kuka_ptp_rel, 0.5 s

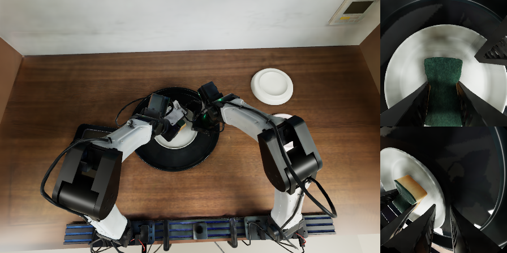R joints 26 120 78 -36 -19 35, 360 -7 22, 4 38 -92, -11 -92 -38, 28. L joints -20 107 58 -16 10 24, 370 85 23, 31 -31 -90, -70 -71 0, 44. Camera 69 27 791, 37 -1 -93, -4 -100 0

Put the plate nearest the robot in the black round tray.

R: PTP_REL {A1 -0.22, A2 -4.81, A3 5.73, A4 -10.83, A5 -0.41, A6 -0.02}
R: GRIP(35.5)
L: PTP_REL {A1 0.00, A2 -0.77, A3 0.59, A4 -1.08, A5 -0.15, A6 -0.05}
L: GRIP(71.0)
